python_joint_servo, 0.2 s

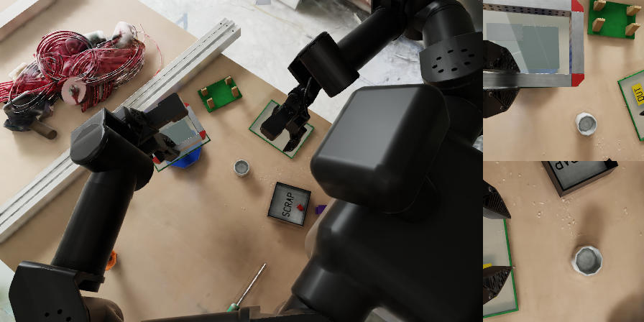R joints -51 -61 73 -146 -43 78 19, 245 -136 64, 2 25 -97, 99 -10 -1, 60. L joints -94 44 -100 -106 23 36 -65, 443 98 168, -9 -24 -97, -93 36 0, 18. Camera 137 185 964, 17 -22 -96, -79 -62 0
right.servo_j([-0.890, -1.063, 1.274, -2.543, -0.742, 1.354, 0.324])
right.gripper.move(0.060)
left.servo_j([-1.640, 0.764, -1.740, -1.849, 0.404, 0.631, -1.134])
left.gripper.move(0.018)

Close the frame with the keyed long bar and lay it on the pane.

right.servo_j([-0.953, -1.014, 1.374, -2.513, -0.672, 1.353, 0.360])
left.servo_j([-1.624, 0.766, -1.738, -1.845, 0.406, 0.635, -1.112])
left.gripper.move(0.000)
